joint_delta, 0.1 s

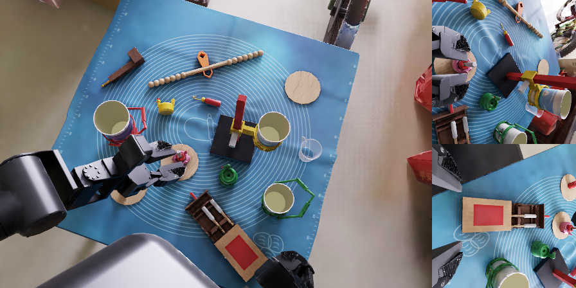R joints -2 -56 60 -130 -21 47 0, 179 -89 44, 19 46 -86, 93 -38 0, 82. L joints 27 45 -16 -119 27 26 0, 317 188 68, 61 -38 -70, -53 -85 0, 23. Camera 165 10 941, 25 12 -96, 43 -90 0

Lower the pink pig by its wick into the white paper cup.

L393545481443542693459501
